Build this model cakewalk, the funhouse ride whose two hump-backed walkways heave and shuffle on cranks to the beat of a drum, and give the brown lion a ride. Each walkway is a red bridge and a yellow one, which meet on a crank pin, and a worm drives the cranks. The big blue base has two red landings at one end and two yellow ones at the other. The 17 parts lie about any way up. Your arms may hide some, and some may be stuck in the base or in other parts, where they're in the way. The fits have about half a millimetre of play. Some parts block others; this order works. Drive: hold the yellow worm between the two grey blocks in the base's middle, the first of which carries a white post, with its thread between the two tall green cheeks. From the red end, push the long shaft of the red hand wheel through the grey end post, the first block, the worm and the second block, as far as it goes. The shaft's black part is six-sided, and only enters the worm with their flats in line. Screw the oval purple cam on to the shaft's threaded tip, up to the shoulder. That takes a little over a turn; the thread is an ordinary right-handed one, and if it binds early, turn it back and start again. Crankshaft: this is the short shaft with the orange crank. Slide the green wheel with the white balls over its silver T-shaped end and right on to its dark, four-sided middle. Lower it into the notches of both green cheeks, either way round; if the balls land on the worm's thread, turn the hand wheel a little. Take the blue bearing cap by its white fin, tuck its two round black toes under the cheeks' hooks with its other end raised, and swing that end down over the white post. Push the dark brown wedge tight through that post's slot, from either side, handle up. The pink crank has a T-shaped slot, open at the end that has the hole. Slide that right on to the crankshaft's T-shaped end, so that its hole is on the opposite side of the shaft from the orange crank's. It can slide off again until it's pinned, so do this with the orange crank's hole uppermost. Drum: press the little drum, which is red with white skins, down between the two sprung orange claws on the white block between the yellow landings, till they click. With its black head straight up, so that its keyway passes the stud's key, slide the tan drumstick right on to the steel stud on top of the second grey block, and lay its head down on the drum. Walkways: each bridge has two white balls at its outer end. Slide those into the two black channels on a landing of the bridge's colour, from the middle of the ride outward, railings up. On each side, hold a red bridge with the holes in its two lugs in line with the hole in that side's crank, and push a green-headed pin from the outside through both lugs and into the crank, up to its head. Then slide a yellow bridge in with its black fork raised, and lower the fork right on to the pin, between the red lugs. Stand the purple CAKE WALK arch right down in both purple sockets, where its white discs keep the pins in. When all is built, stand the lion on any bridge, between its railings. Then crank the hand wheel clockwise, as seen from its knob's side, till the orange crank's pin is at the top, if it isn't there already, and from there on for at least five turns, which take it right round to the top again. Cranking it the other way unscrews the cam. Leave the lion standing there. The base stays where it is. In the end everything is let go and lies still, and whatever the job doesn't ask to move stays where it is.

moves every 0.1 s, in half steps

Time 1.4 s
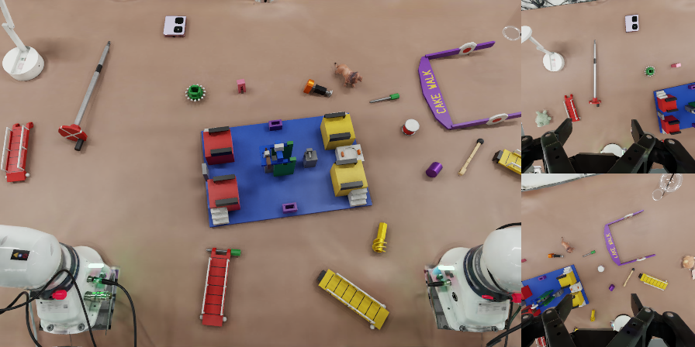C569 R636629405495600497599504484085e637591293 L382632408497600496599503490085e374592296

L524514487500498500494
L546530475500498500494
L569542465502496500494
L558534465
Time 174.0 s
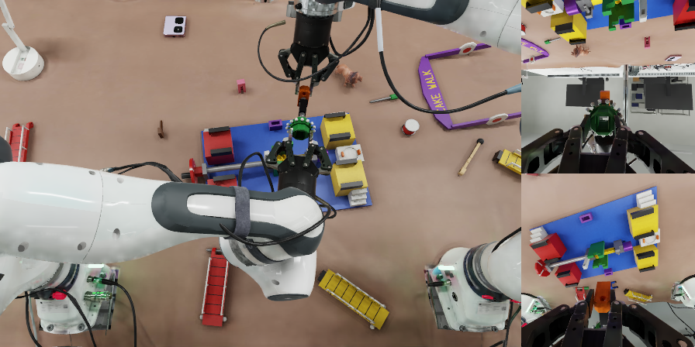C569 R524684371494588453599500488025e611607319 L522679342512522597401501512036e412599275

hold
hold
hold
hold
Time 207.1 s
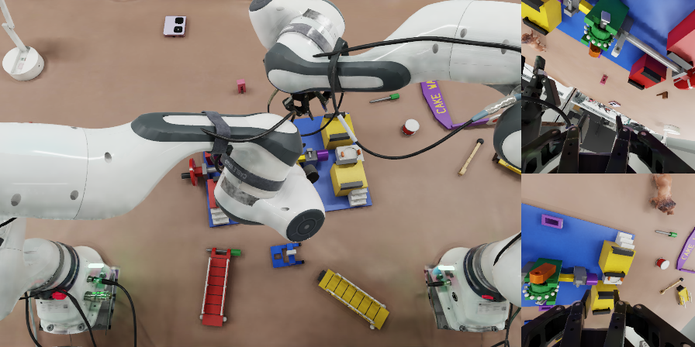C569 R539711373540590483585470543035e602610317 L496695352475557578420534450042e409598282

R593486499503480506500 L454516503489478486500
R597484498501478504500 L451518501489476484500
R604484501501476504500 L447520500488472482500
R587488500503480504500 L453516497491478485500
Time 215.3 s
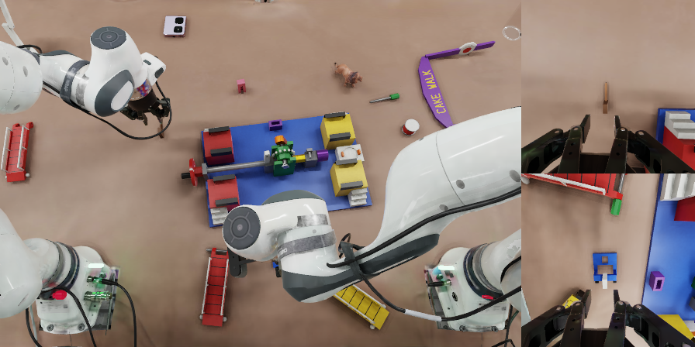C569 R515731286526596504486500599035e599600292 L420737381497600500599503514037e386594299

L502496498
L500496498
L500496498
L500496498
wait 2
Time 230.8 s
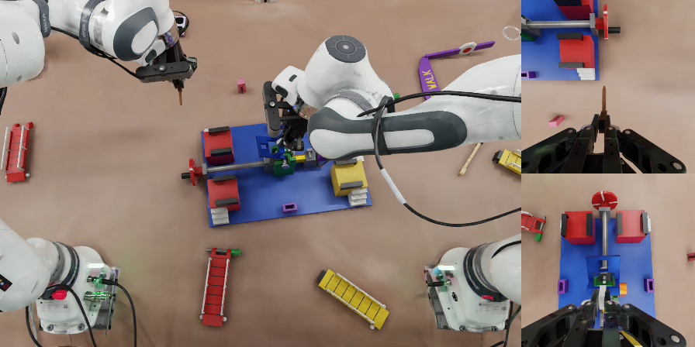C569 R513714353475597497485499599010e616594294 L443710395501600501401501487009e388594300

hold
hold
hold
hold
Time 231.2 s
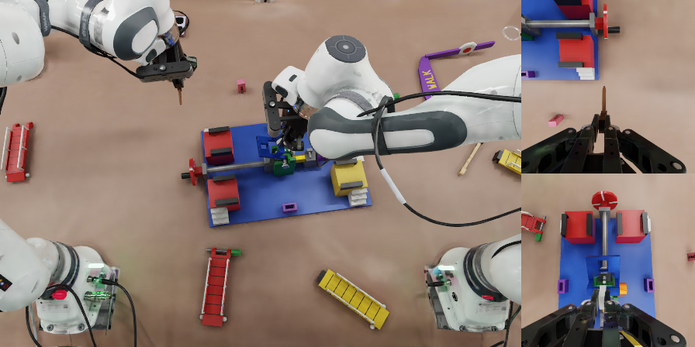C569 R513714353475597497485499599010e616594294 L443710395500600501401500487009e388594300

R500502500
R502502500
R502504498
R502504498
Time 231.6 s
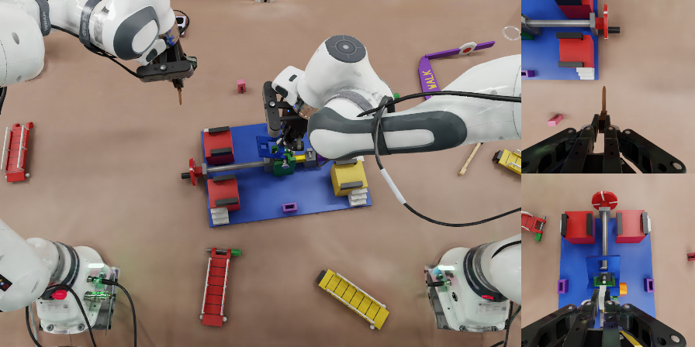C569 R513714353475597497485499599010e616594294 L443710395500600501401500486009e388594300

R502504498
R502506498
R502508498
R502512498498502500490
R502516498
R502518500
R502518502
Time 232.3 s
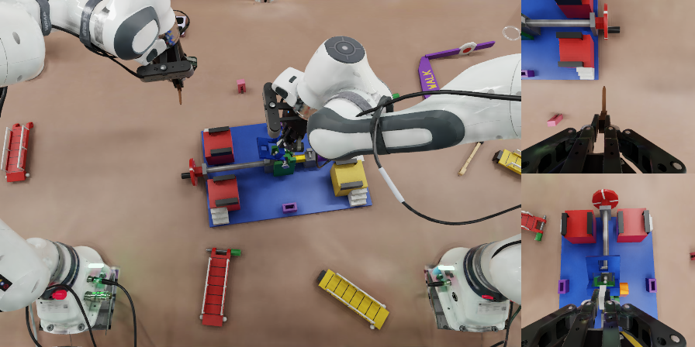C569 R514715352476597496486501599010e616594295 L443710395500600501401500486009e388595300

R502516502
R503516504
R501516504
R501518504
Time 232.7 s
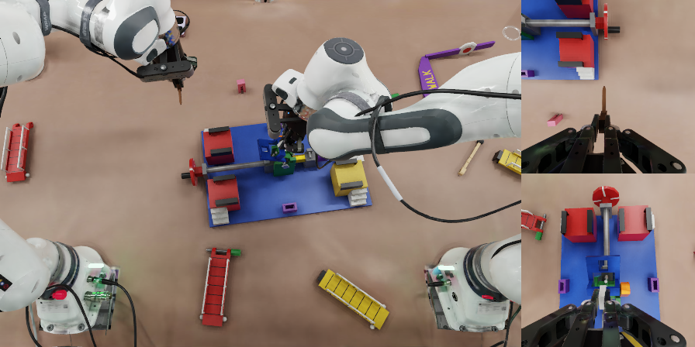C569 R514717352476597495486502599010e615595296 L443710395500600501401500486009e388595300

R501518506
R503516504
R503514504
R503512504
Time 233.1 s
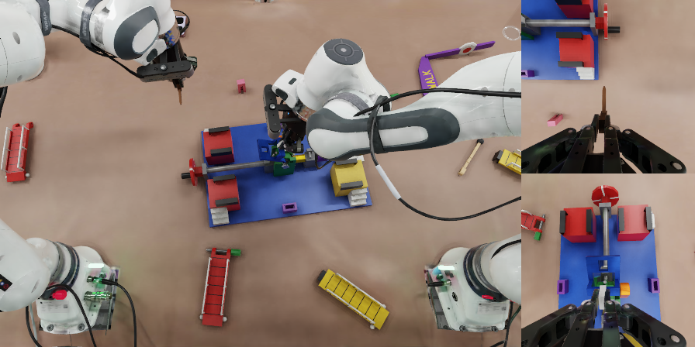C569 R514718353476597494486502599010e615595297 L443710395500600501401500486009e388595300

R503510504
R502508502
R502508502
R504508501
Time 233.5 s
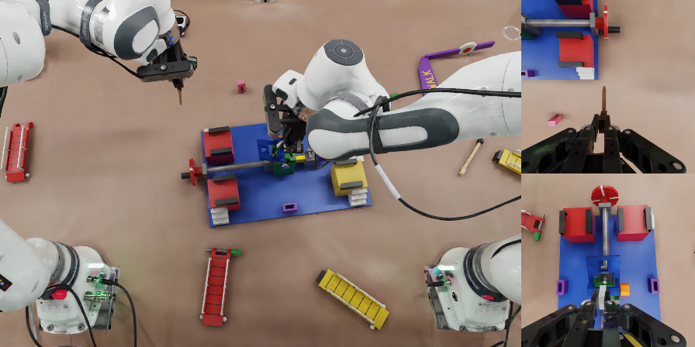C569 R514718353475597495486502599010e615595297 L443710395500600501401500486009e388595300

R504506501
R504506501
R504506501
R504506501
R504506501
R502504502
R504504501
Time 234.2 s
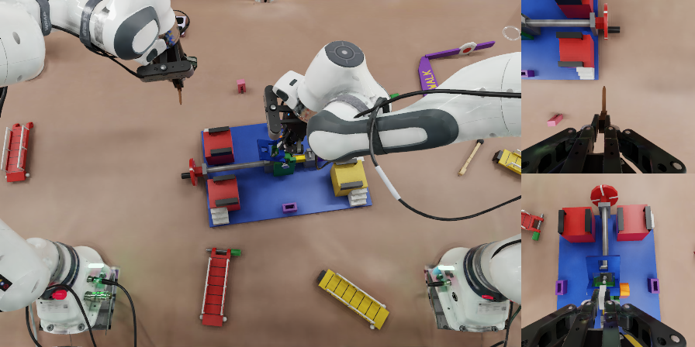C569 R514719353475597495486501599010e615595297 L443710395500600501401500486009e388595300

hold
hold
hold
hold
hold
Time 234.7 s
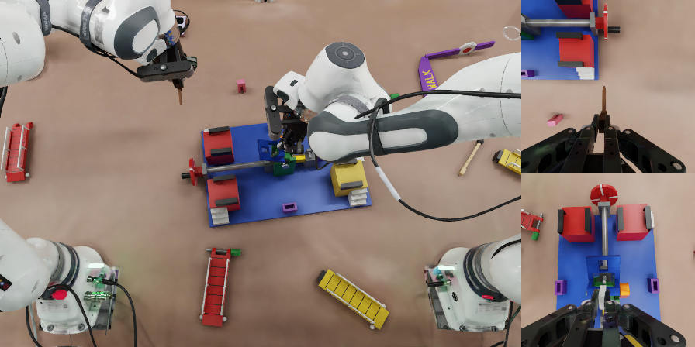C569 R514719353475597496486501599010e615595297 L443710395500600501401500486009e388595300

R504500501
R506500501
R510502500
R513500502
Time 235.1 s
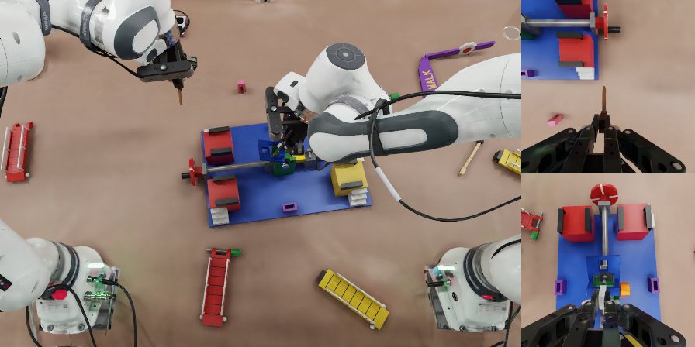C569 R514719353475597496486501599010e615595297 L443710395500600501401500486009e388595300

R515500503502498498490
R517498503
R519496505
R523498504
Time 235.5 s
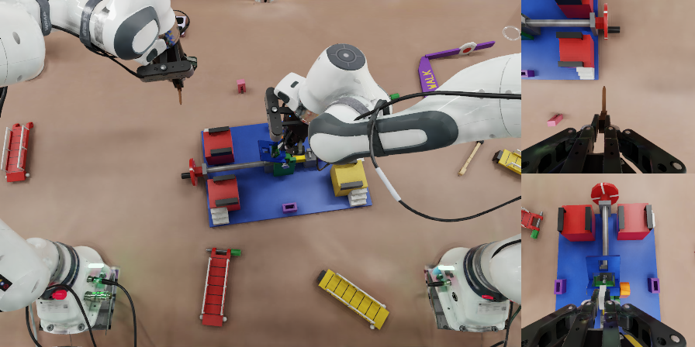C569 R514720353475597496486501599010e615595297 L443710395500600501401500486009e388595300

R527498505
R527498505
R527498505
R527498505
R527498505
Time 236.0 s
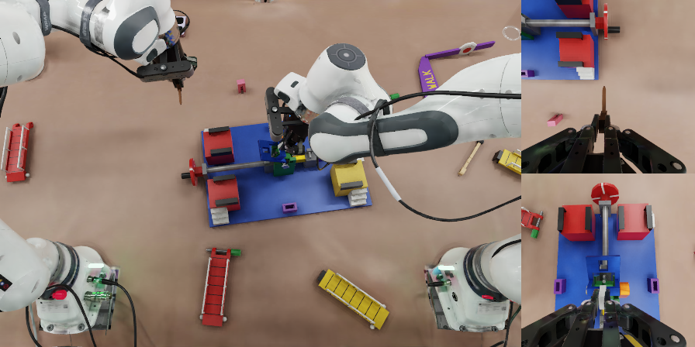C569 R515720353475597496485500599010e615595297 L443710395500600501401500486009e388595300

R525498503
R525498501
R520500500
R512500500
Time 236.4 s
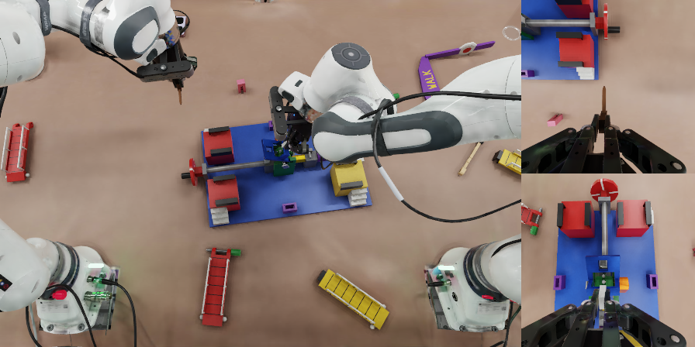C569 R517719354475597497485500599010e616595296 L443710395500600501401500486009e388595300

R506500499
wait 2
R500500498500502492490
R497502496501502486490
R495502497502502479490
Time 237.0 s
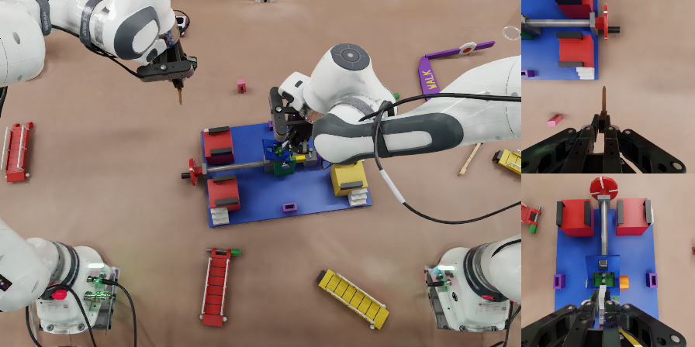C569 R517719354477597498486499599010e616595296 L443710395500600501401500486009e388595300

R493502497501502475490
R491504496501502473490
R489504496501502471490
R487504496501502471490
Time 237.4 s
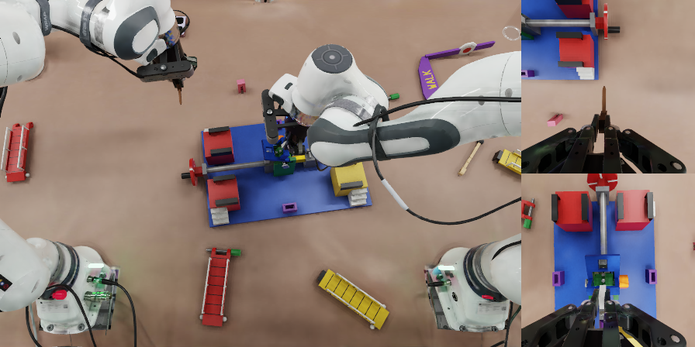C569 R517720353486599500486498599010e614596298 L443710395500600501401500486009e388595300

R487504496501500471490
R487506496501500471490
R485506497501502471490
R485506497501502471490
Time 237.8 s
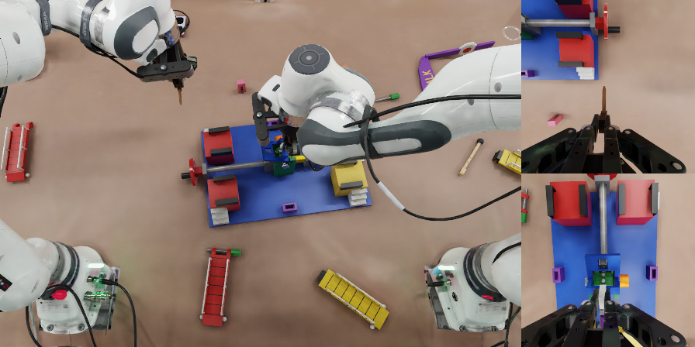C569 R516720353497600500486499599010e611597300 L443710395500600501401500486009e388595300

R483508497501502471490
R485506497502502477490
R485506497501502484490
R487506498500502490490
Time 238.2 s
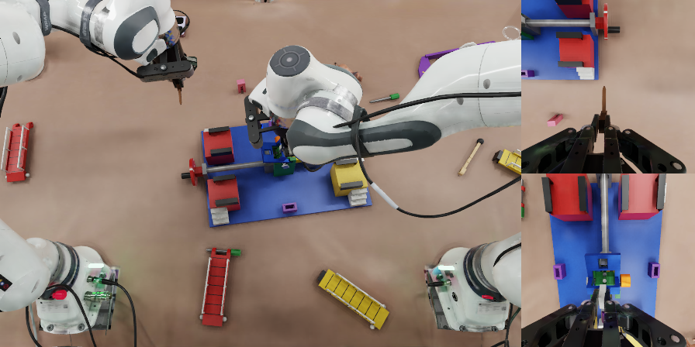C569 R516720353504600500485500599010e609599302 L443710395500600501401500486009e388595300

R488506502500502492490
R488506502501502494490
R488506502501502494490
R488506502501502494490
R488506502501502494490
R488506502501502494490
R488506502501502494490
R488506502
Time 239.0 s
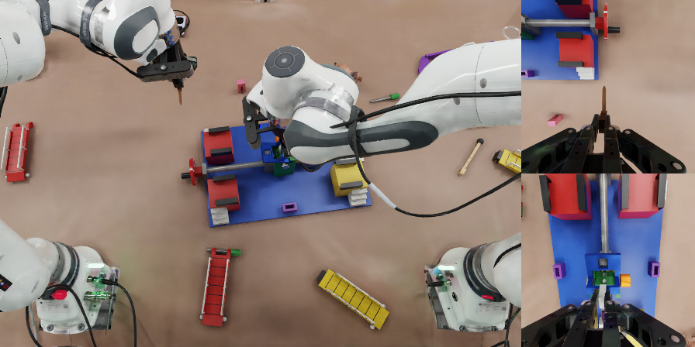C569 R516720353507600501486500599010e608600303 L443710395500600501401500486009e388595300

R488506502
R490506502
R490504500
R490504500
R490504500
R490504500
R490504500
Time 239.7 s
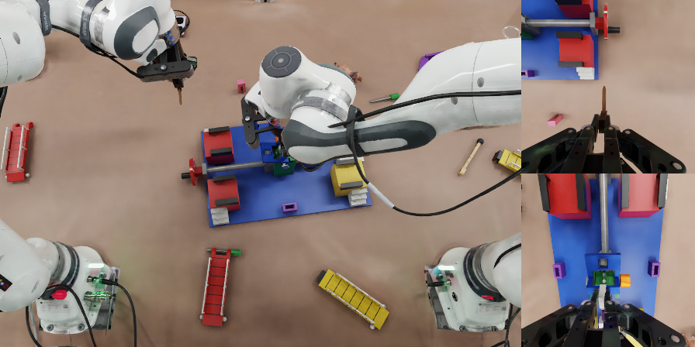C569 R515720353508600501486500599010e607600303 L443710395500600501401500486009e388595300

R490504502
R490504502
R490504502
R490504502
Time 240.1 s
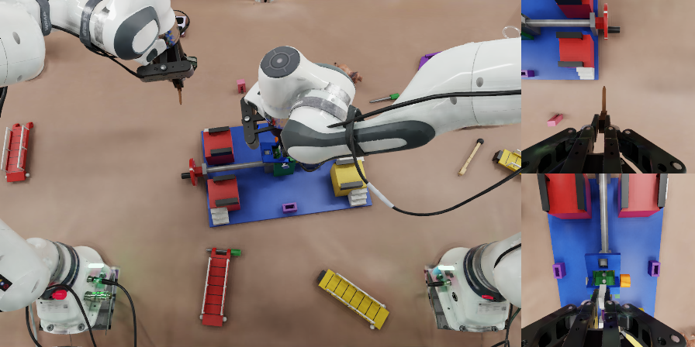C569 R515720353508600501486500599010e607600304 L443710395500600501401500486009e388595300

R490504502
R492504501500500500490
R494504503501500496490
R496502503501500494490
R499502504500498492490
R497504505500498488490
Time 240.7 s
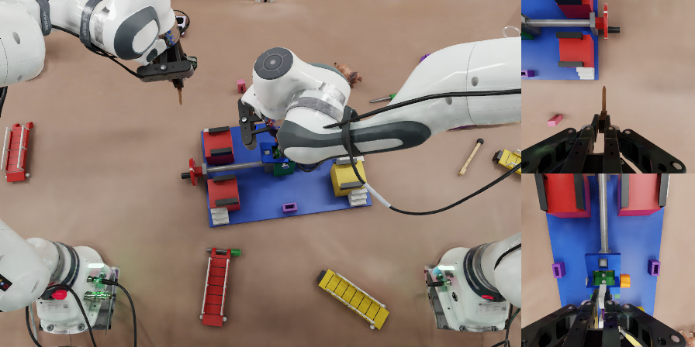C569 R515720353512599501486500599010e605601305 L443710395500600501401500486009e388595300

R494504503501498484490
R494504501503500481490
R494504501502500479490
R494504501502500479490
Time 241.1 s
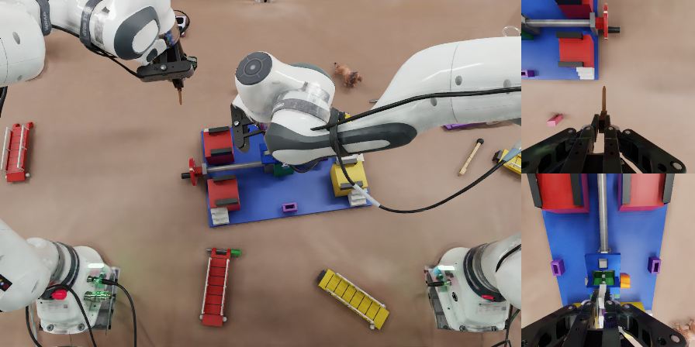C569 R514721353521598503486500599010e601605307 L443710395500600501401500486009e388595300

R494506501500500480490
R494506501500500480490
R494506501500498480490
R494506501501498482490
